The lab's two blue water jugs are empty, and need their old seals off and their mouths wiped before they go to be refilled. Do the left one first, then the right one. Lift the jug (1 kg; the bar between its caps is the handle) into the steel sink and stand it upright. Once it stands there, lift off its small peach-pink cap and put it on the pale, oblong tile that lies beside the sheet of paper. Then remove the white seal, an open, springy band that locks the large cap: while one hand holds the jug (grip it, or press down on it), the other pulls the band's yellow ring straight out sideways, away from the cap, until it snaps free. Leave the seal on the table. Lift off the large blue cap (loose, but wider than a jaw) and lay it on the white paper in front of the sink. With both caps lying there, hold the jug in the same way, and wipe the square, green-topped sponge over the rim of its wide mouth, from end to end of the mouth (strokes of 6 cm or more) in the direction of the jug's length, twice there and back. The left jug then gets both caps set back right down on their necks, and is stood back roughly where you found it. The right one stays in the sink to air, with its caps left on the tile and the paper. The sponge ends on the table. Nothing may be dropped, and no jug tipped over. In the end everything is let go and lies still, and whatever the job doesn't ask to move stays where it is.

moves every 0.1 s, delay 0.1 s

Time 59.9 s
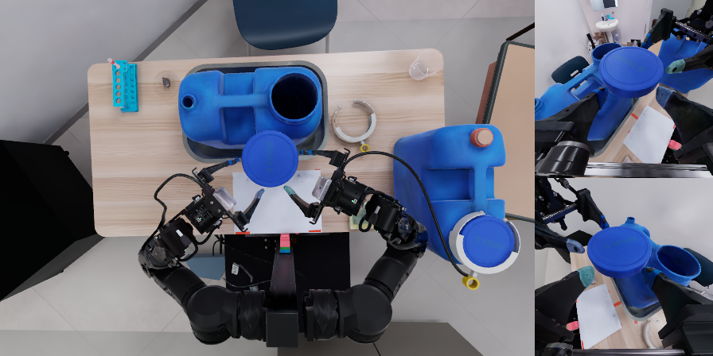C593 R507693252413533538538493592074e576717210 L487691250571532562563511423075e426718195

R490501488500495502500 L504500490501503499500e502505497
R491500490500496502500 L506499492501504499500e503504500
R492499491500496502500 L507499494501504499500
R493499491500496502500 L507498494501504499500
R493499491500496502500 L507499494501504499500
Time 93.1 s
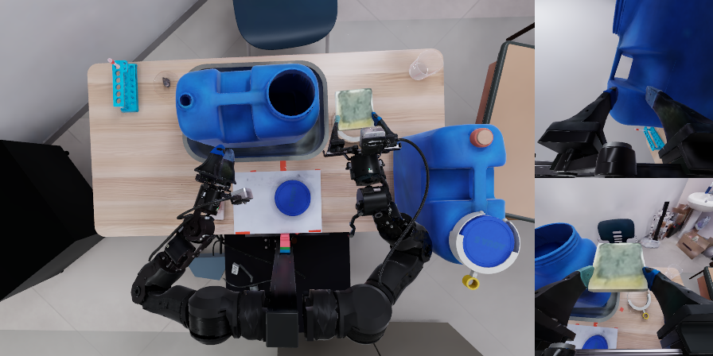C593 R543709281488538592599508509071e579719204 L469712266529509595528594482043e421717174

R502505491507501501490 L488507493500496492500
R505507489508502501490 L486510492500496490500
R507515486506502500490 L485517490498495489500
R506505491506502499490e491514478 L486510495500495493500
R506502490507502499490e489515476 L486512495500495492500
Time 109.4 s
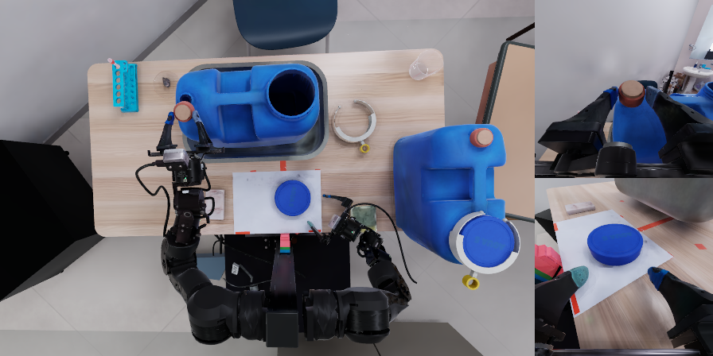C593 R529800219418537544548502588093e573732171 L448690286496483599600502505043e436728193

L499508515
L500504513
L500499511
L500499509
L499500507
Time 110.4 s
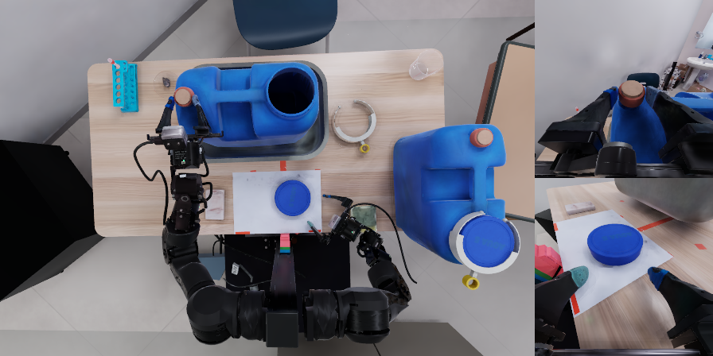C593 R529800219418537544548502588093e573732171 L448695294496508600600502504043e437725201

L501501501485501500500
L501502499491501500500
L501504498496501500500
L500505497
L500507497
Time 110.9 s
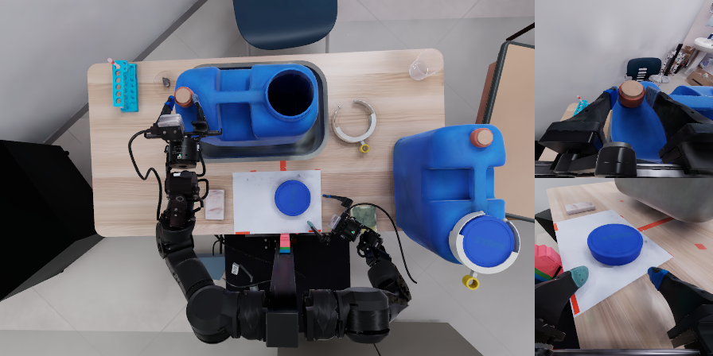C593 R529800219418537544548502588093e573732171 L448695294496521598600502504043e435720205

L500509497
L501511497499500500500
L501509497
L501508498
L501506499
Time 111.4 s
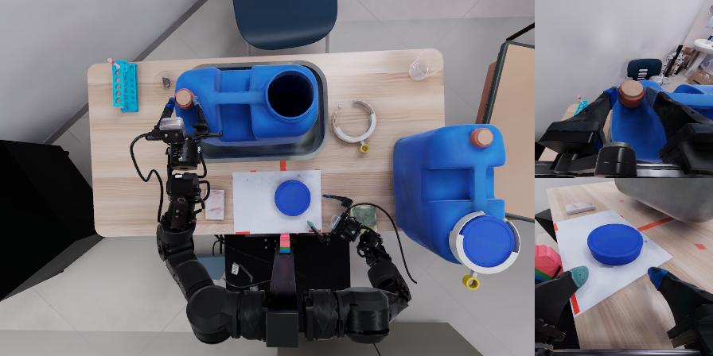C593 R529800219418537544548502588093e573732171 L448697294496519598600502504043e435721203

L501506499
L501506499
L501506499
L501506499
L501504499
L501502499
hold
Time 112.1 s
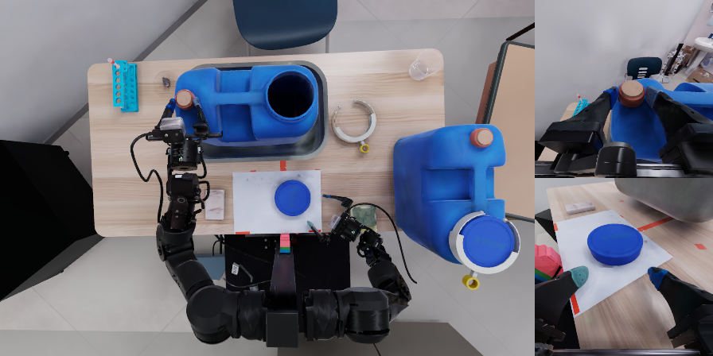C593 R529800219418537544548502588093e573732171 L448698293496521598600502504043e435722203

hold
L501501500500500500532
L501501500500500500532
L498496501502500500522
L497493501503499500505
L498495501
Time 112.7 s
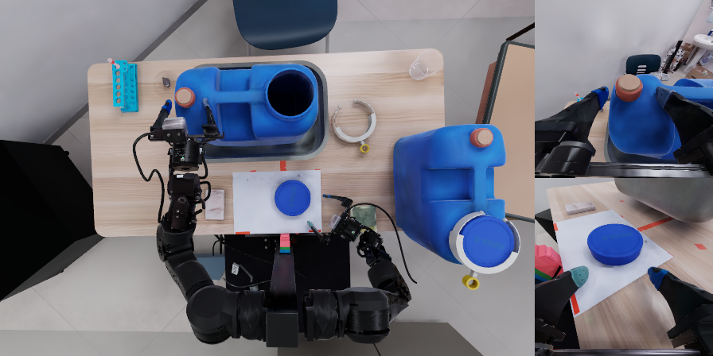C593 R529800219418537544548502588093e573732171 L449699293497523597600501502074e435722203

L498497500
L499498500
L500492487
L500486473
L499486475
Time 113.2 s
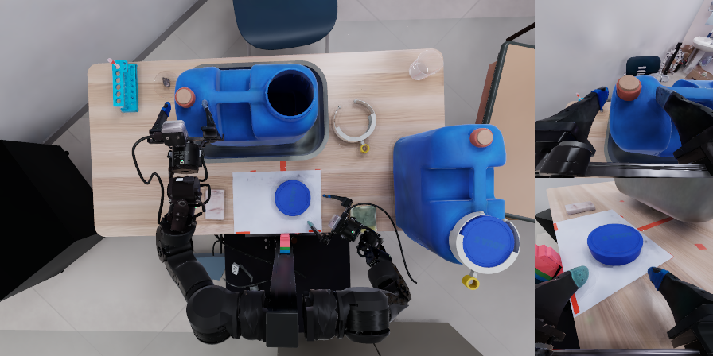C593 R529800219418537544548502588093e573732171 L449696289496522598600502503074e434722201

L503495473501503501500
L506503468500506502500
L506505469500505502500
L508512472500506502500
L511521473500509503500
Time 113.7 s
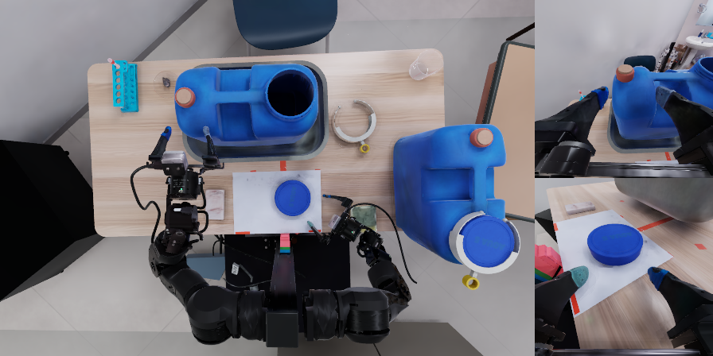C593 R529800219418537544548502588093e573732171 L451695276502520598600503497074e430723192

L511526472500510504500
L506518482499505502500
L508520485499505502500
L512524484500508502500
L514534480498509502500
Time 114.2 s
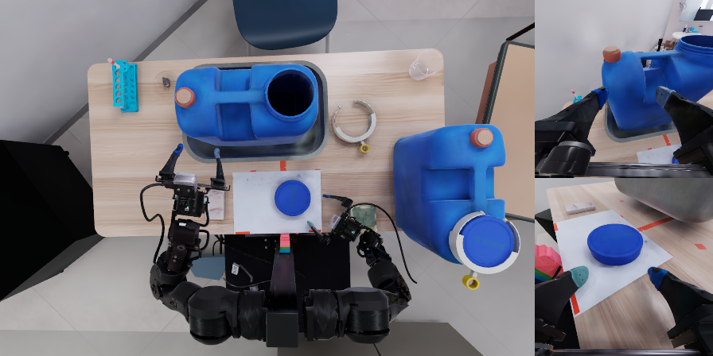C593 R529800219418537544548502588093e573732171 L457706266516519597598509482074e429727175

L508522487498505500500
L509523489498505500500
L512526488499507501500
L514537485497508501500
L508525491497505500500
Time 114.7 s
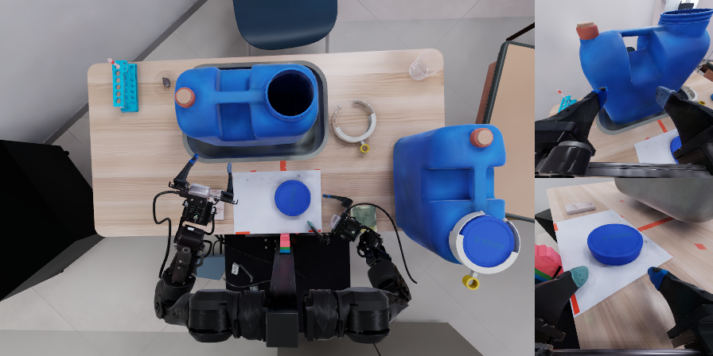C593 R529800219418537544548502588093e573732171 L463718259527519594595511471074e432727163

L509526491497505500500
L512529490498507500500
L514540486496509500500
L508526492497505500500
L507526491497505500500
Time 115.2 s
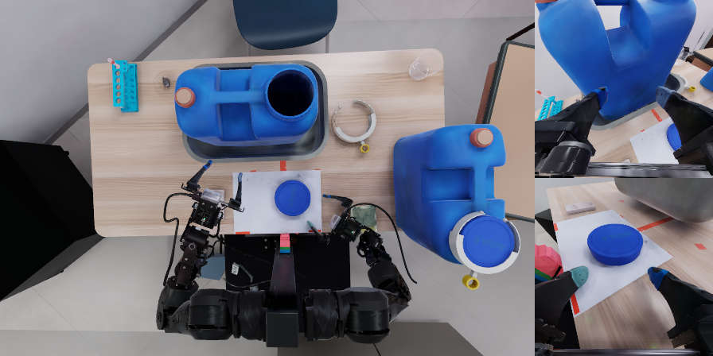C593 R529800219418537544548502588093e573732171 L468731255537523590591510460074e433726156

L511529489498507500500
L512538486496508500500
L508525491497505500500
L507525491497505500500
L510529488498508500500
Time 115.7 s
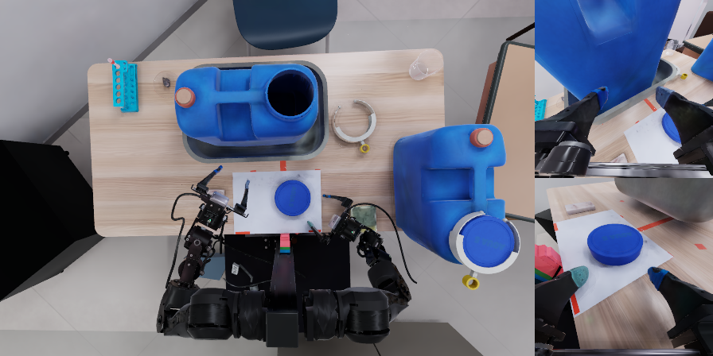C593 R529800219418537544548502588093e573732171 L472741251546523585586511450074e434725153

L511538484496509500500
L507525490497505500500e505503497
L507524489497505500500e506504498
L509528487498507500500
L510537484497508500500
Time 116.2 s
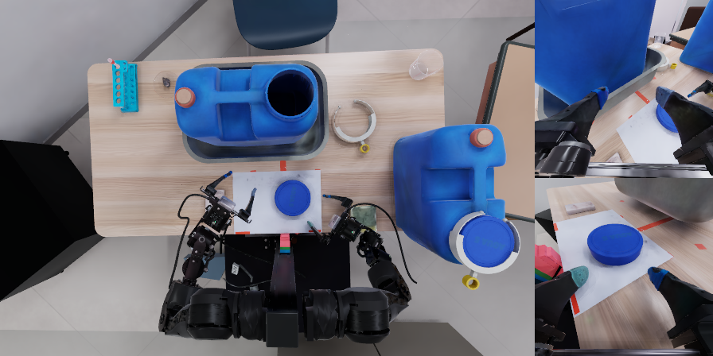C593 R529800219418537544548502588093e573732171 L477756244557527578579510439074e435726153

L507524489498505500500
L507522489497505500500
L509526486498508499500
L510536482497509500500
L506523489497505500500
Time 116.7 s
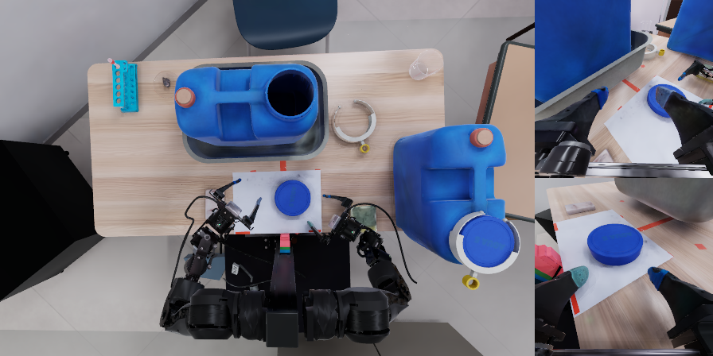C593 R529800219418537544548502588093e573732171 L481769238566529569571508430074e435727155

L507521489497505500500
L509526485498508500500
L511535480496510500500
L506522488497506500500
L506521489498505500500
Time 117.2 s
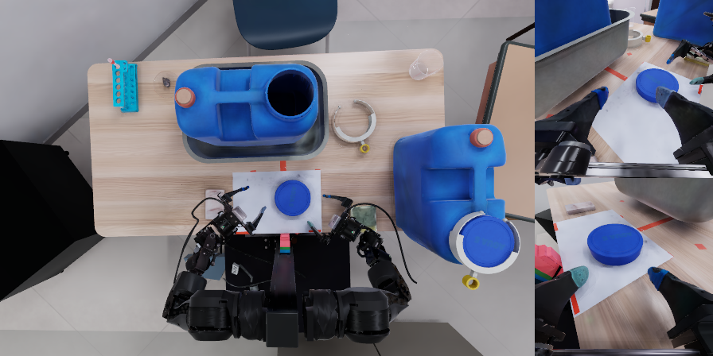C593 R529800219418537544548502588093e573732171 L484780231573532560562505422074e436729159

L508523486498507500500e501504513
L509528483496507501500e501505515
L506519488498506501500
L503516491499505501500
L503514492499504500500
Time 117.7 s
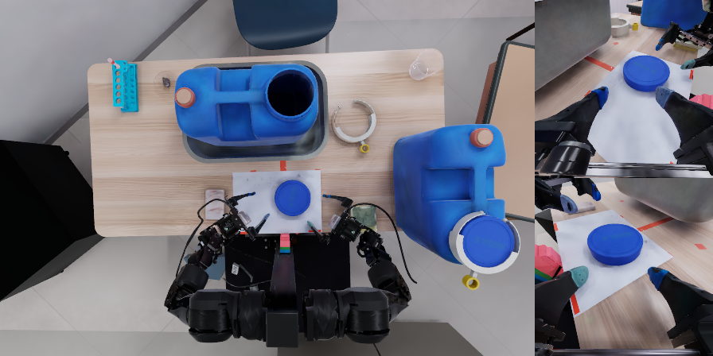C593 R529800219418537544548502588093e573732171 L488790225579534551553503415074e437732164

L505513492498503500500
L504511494499503500500
L504508495
L503507496499502500500
L504507495
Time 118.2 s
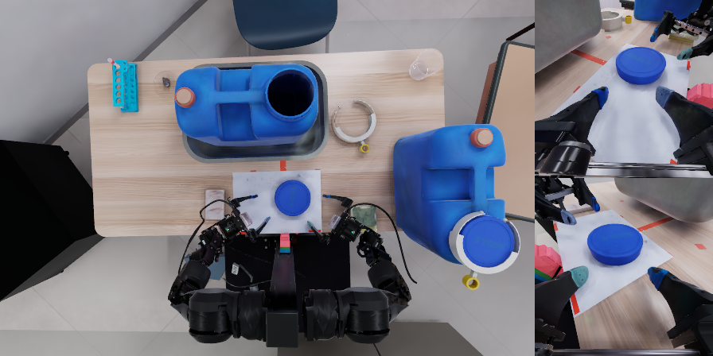C593 R529800219418537544548502588093e573732171 L489795222581535547549502413074e439733167

L503507496499502500500
L504507495
L502504497
L502502498
hold
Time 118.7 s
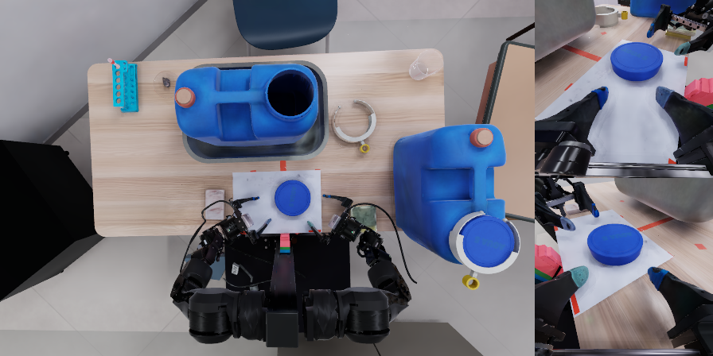C593 R529800219418537544548502588093e573732171 L490797220582535545548501412074e440734168

hold
L502500500
L502500500
hold
hold
hold
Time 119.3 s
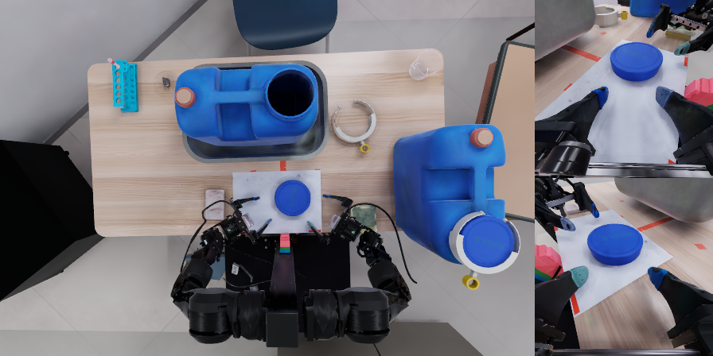C593 R529800219418537544548502588093e572732171 L490798220582535545548501412074e441734168

hold
R496502501498500500481 L508503501499501500500
R492503502497500501481 L517505502497501500500
R488503502497500501488 L522506503496500500500
R487504502497500501500 L521505503496500500500
R486503501 L518503502
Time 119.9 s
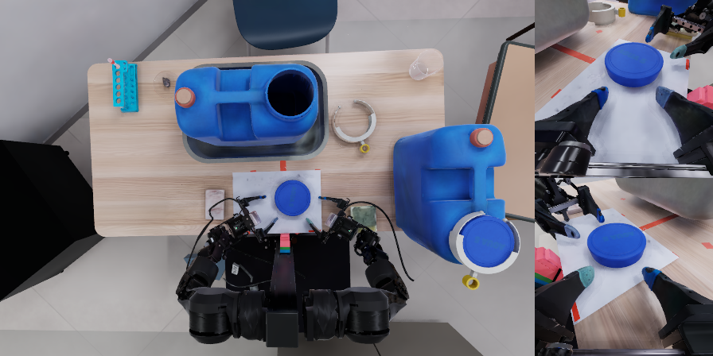C593 R526801219418538542547506588074e571733171 L497800221582537543547498412074e444736169

R484500502 L515501501
R486500501 L513500500
R486498501 L512500500
R490499500 L509499499
R491497499 L508498498
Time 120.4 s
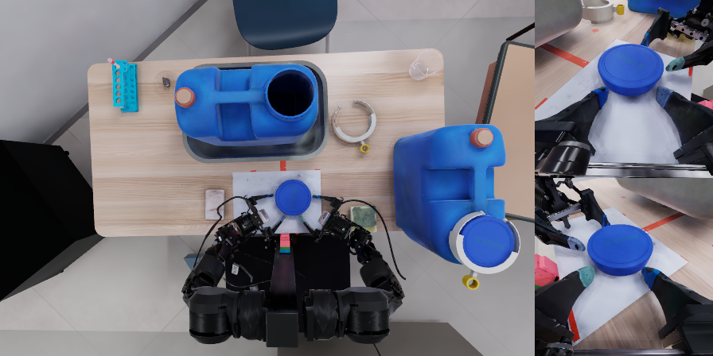C593 R522802221419539543549506587074e569734171 L501801222581539544548498412074e446737169

R491487497502499501500 L508487497502501498500
R491476497505499501500 L508476497505501498500
R488457498505498502500 L505457499506502497500
R485447500504498503500 L501447501503503497500
R481439505505498503500 L498440505504503496500
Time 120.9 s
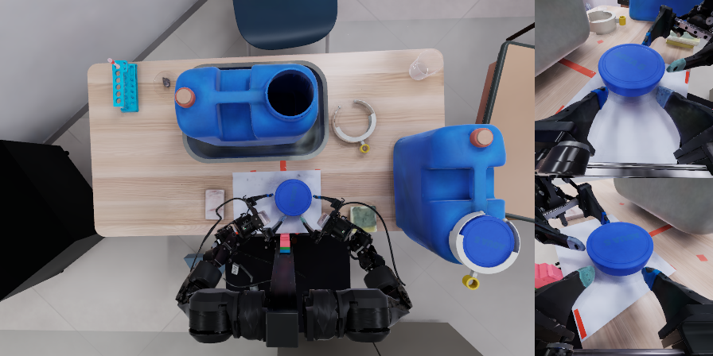C593 R521790222421539546550500587074e574729165 L501789224581537546549503413075e441733164

R479440506505498503500 L496441506505503496500
R479440506505498503500 L495442506504504496500e472480499
R479441506504498503500 L496443506504504496500e472478504
R480442509504498502500 L497444509504505497500
R481442512504498502500 L498444513503504496500
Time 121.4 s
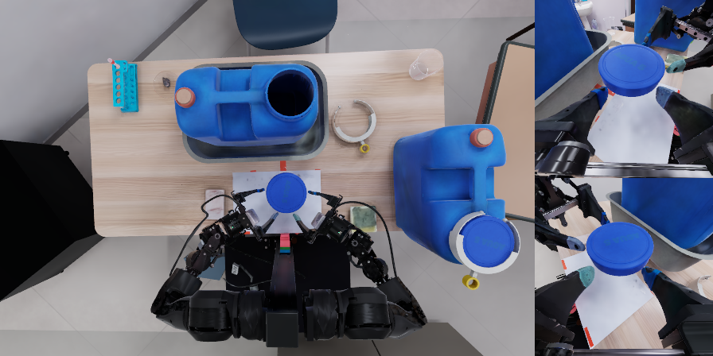C593 R515765228422538550552493585074e580724161 L495763231581533548548508413075e428724163

R481442514503497503500 L498443514503505497500
R482441516503496503500 L498443516503505497500e480481518
R483440517503496503500 L499442516503505497500e480479522
R483441516503496503500 L500443516502504498500
R484439515503496503500 L501442514502504498500
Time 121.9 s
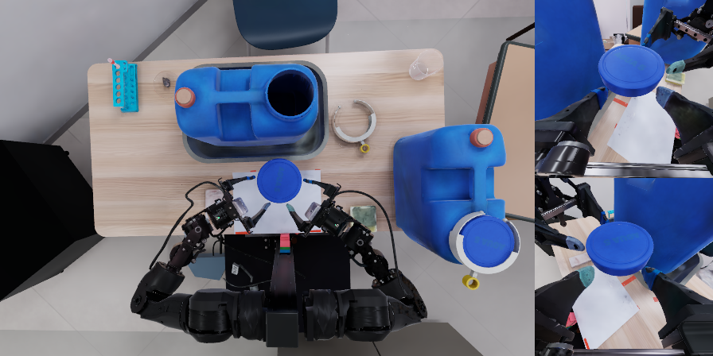C593 R510740239424538552553492584074e579726170 L490739241582531548548508413075e420715169

R484438513503495504500 L501440512502504498500
R486437510503494504500 L502439509502503498500
R487436509502494504500 L503439507502503499500
R490436509501493504500 L505439507501502499500e495484525
R491436509501492504500 L507439507500501500500
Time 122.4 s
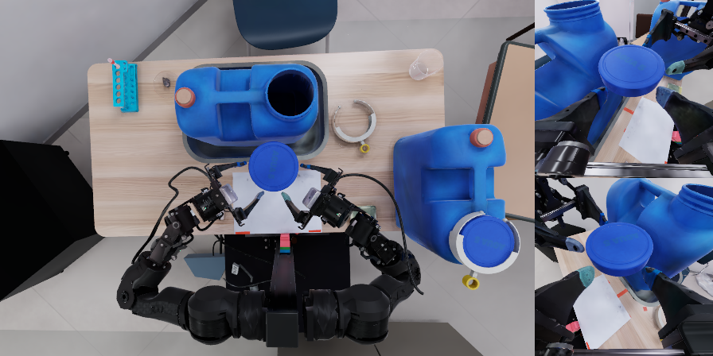C593 R508716247422538550553495585074e577727190 L488715249581532549550506414075e417709179

R495437506499490504500 L510439502498499500500
R498437503497489504500 L513436498498498500500
R497460498498492503500 L512457495
R495483496501495503500 L510475494504504495500
R492500492499495502500 L508493493501505497500e507506505
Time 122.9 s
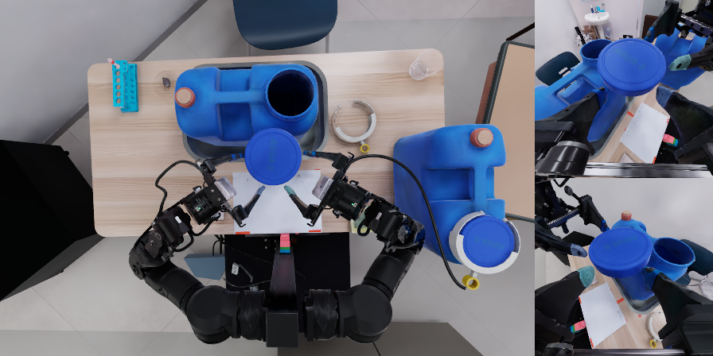C593 R509691252417536544546499589074e575716212 L489692252576536554556504418075e423712197

R492501493499495501500 L508497493500505497500e506506504
R493500493499495501500 L508496493501505497500
R492500492499495501500 L508496492501505498500
R492500492499496501500 L508496492501505498500
R493500492499496501500 L508497492501504498500
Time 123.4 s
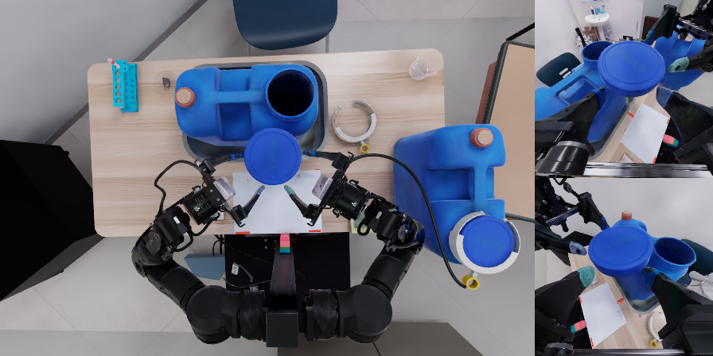C593 R509691252417536543546499589074e575716212 L488691253576536554556504417075e423713197

R493500492500495501500 L508498492500504498500
R493500492500495501500 L508497492501505498500
R493499492500495501500 L508497493501505498500
R493499492500496502500 L508497493501505498500
R493499492500496502500 L508497492500505498500
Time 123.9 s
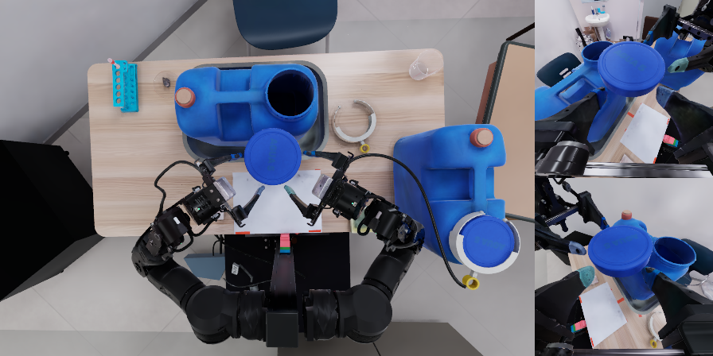C593 R509692252417536543546499589074e574716213 L489691253576536554556504418075e424713198

R495496507499496500500 L510497507499505496500
R497494521498497497500 L512496522498506494500
R498493526498497497500 L513495526499506493500
R497493527498497497500 L513494527499505494500e525506525
R497494529497498497500e496478517 L513495529498505494500e528505526
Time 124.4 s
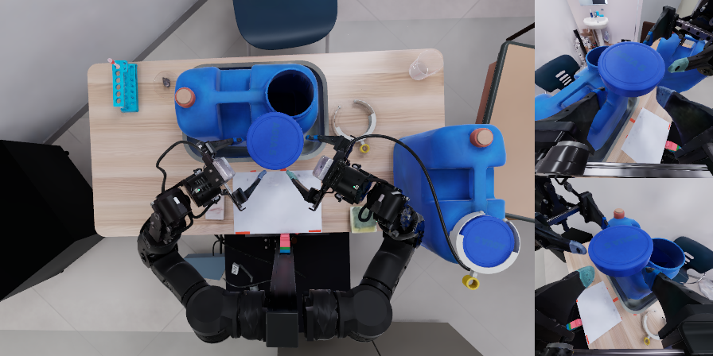C593 R510690263420542542547499589074e572711218 L490691264579533552555499416075e429713205

R497494525498498497500e497479514 L512495525498505493500
R495497525498498497500 L510498525499506493500
R494500529497499496500 L509501529499506493500
R493502521497498497500 L508501522498504494500
R493502521497498497500 L507502522498504494500
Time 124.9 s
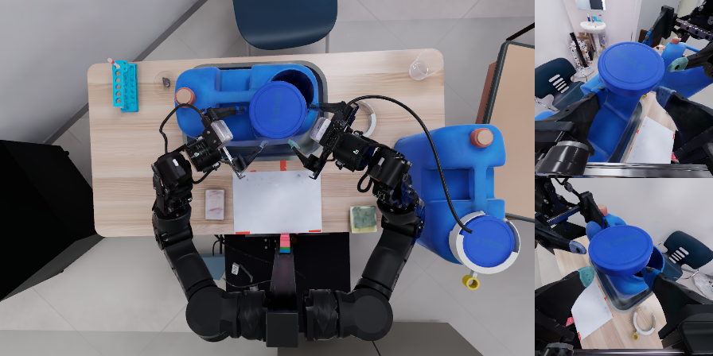C593 R511689277424550542548499588074e569703224 L491692279583527548552491415075e438713213

R492503527497499496500 L506504527499505493500e522495516
R492503520498499497500 L507502519499504494500e520497513
R500502506e503492501 L514499505499503496500
R507501498e512497495 L520497498501503498500
R510501497 L524496496502503498500
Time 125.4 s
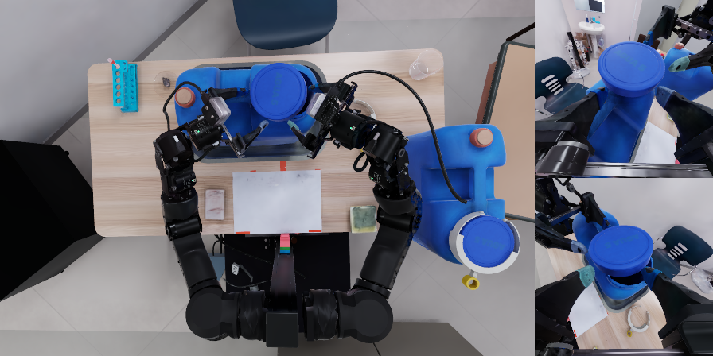C593 R513691285427554542549499587074e566698227 L493695287586525546550487414075e443712218

R508500497 L522496495501503498500
R504499497 L518496495501503498500
R502498497 L515495496501503498500
R498501497500498505500 L512496495501503501500
R497503497500498508500 L510497495501503504500
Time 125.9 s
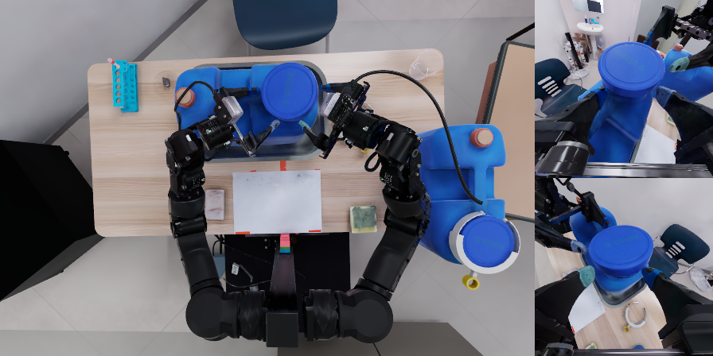C593 R517691285426553542549499587074e570698225 L497695287585525546550487414075e446712219

R497505497500498509500 L510497495501503506500
R497505497500498509500 L510497495501503507500
R496504496500498508500 L510498495501503506500
R496503496500498507500 L509498495502503505500
R496503496501497507500 L509498495501503505500
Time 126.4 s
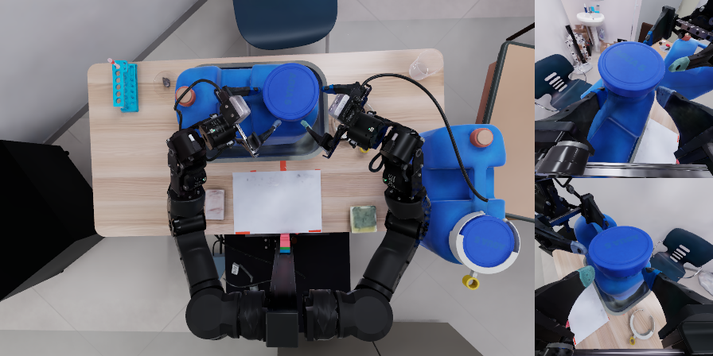C593 R518694285421544542549506587074e571703223 L498696287582535546551493414075e446709220

R496503496501497508500 L509498495501504505500
R496503496500498508500 L510498495501504505500
R496502496500498507500 L510498496500503504500
R494502497501498505500e493511499 L509499496500503503500
R493502497501497504500e491511500 L507500496500503502500e496495501
